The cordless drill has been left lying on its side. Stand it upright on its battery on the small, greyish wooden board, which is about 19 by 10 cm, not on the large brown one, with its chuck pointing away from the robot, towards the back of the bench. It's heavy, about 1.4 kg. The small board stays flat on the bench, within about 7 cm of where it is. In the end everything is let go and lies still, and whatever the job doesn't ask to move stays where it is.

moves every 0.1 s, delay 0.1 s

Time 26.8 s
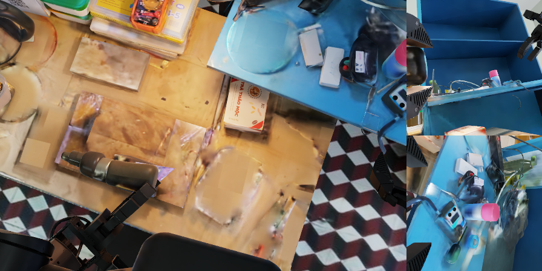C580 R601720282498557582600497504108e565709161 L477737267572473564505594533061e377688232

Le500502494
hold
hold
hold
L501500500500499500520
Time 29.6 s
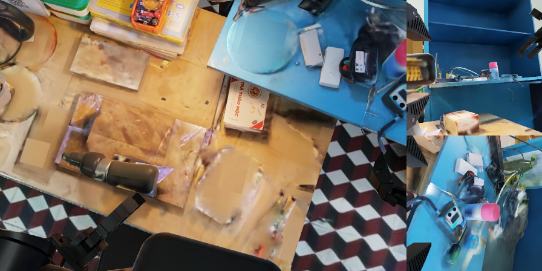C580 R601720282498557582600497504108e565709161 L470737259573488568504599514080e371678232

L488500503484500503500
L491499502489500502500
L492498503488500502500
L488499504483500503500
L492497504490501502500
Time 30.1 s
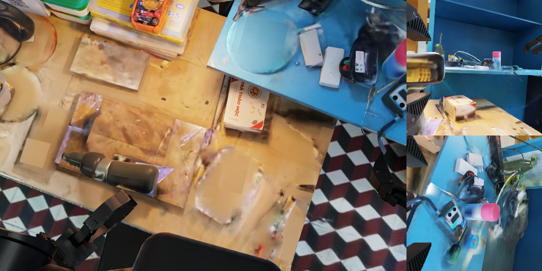C580 R601720282498557582600497504108e565709161 L466736260573506568502599489080e367665238

L493497505490500502500
L489499506484500504500
L490496508483501505500
L491495508483500505500
L492495508483500505500
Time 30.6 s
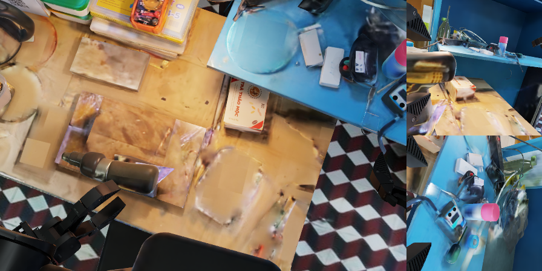C580 R601720282498557582600497504108e565709161 L461735262573528563497593463080e367646246

L493495507483501506500
L493495508484501506500e516453517
L494495508484501506500e519455514
L498498504491501504500
L498496506492500505500
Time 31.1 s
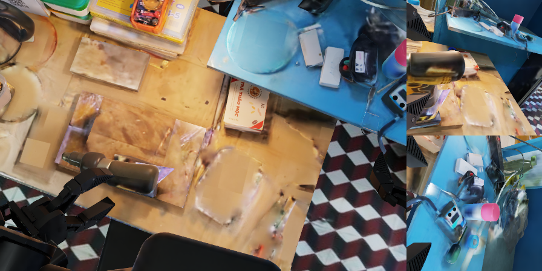C580 R601720282498557582600497504108e565709161 L457733265570551550489577437080e373623253

L495499505486500507500
L497496506492501505500
L497497507493500506500
L497499505488500507500
L499497506492500505500
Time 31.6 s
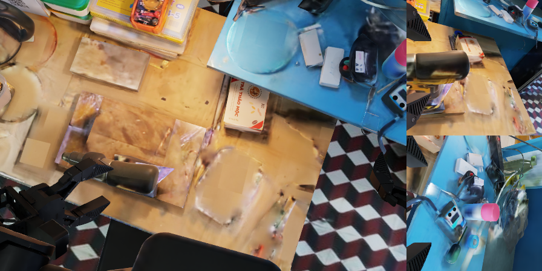C580 R601720282498557582600497504108e565709161 L456733266564567538483560422080e379611254

L498498507493500506500
L498500505490500508500
L500498506492500507500
L500498505492500507500
L500499505491500508500
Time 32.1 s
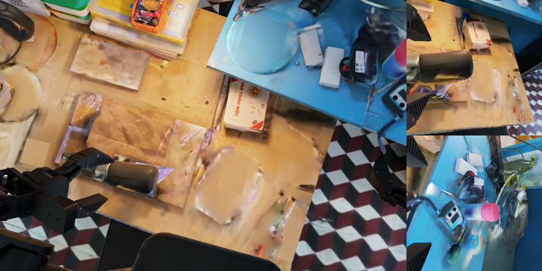C580 R601720282498557582600497504108e565709161 L455732268555579525477543413080e384602253

L500499507492500508500
L501499506492500508500
L500499506492500509500e514490507
L501498505493500508500e515491509
L500500504492500509500
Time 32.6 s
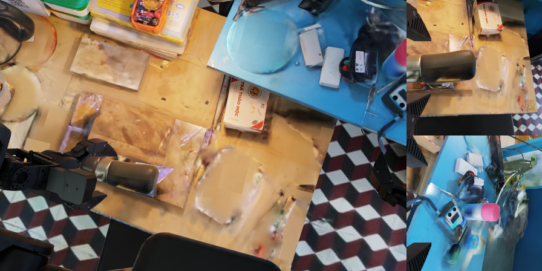C580 R601720282498557582600497504108e565709161 L455732270543590511473524407080e389598255

L499500505491500509500
L500500506493501507500
L499500506495500506500
L499500504496499505500
L499500503498500503500
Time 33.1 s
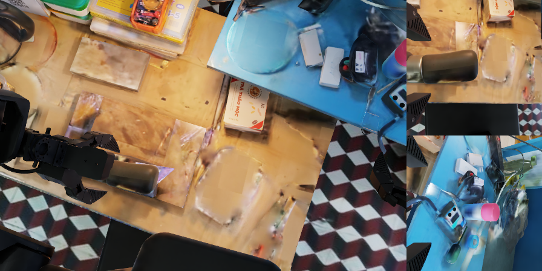C580 R601720282498557582600497504108e565709161 L455732271532595498472508404080e394596260

hold
L498501501
L498501500
hold
hold
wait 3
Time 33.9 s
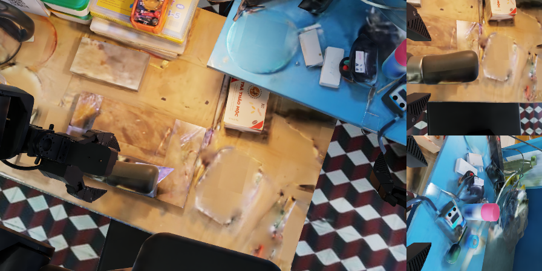C580 R601720282498557582600497504108e565709161 L455732272530595497471506404080e395596261

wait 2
L500502500501500501505
L501503500502499503505
L503507497503499507500
L505509496504500509500
L506507494503501506500
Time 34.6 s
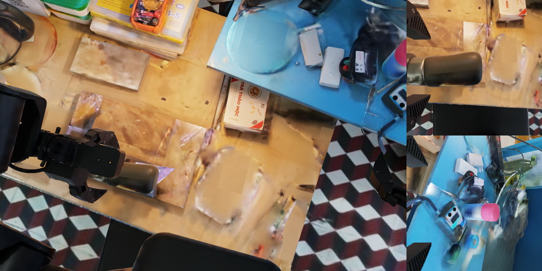C580 R601720282498557582600497504108e565709161 L454734272522597501474507404084e399596265

L505507495502501505500
L503508497502500507500
L503508497503501506500
L504507497503501505500
L503505496501500504500e525501512
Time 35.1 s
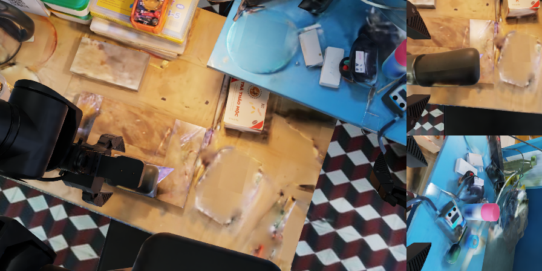C580 R601720282498557582600497504108e565709161 L456738271511599506473509404084e411597274

L502505499501501503500
L501505501502500503500
L501505500501500503500
L501505500501500503500
L501505502
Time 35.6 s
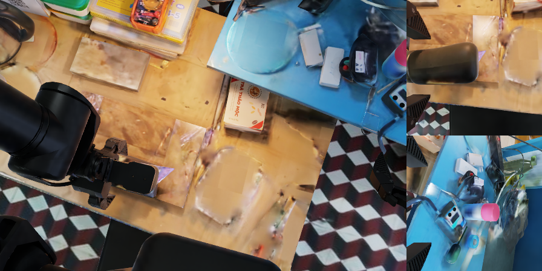C580 R601720282498557582600497504108e565709161 L456741271504600508473509404084e420598279

L501504500501500502500
L500504501501500503500
L501504501
L501504501501500502500
L501503500
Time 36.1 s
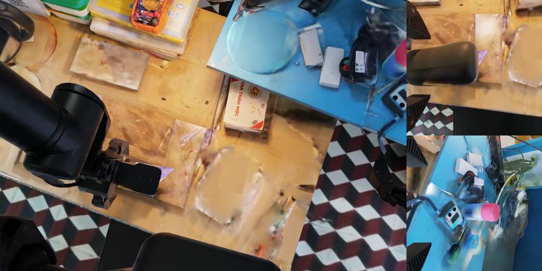C580 R601720282498557582600497504108e565709161 L456743271500600509473509404084e426599282

L501503501501500502500
L500504502
L501505501501501502500e500509507
L500504501e499510507
L503502500
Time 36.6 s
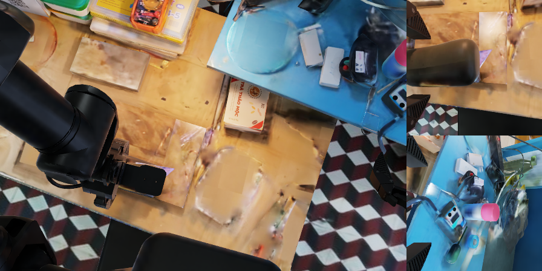C580 R601720282498557582600497504108e565709161 L456745271496599510473509404084e429602284

hold
hold
hold
L501500501501500500460
L501500500501500500460
L500500499500500500460
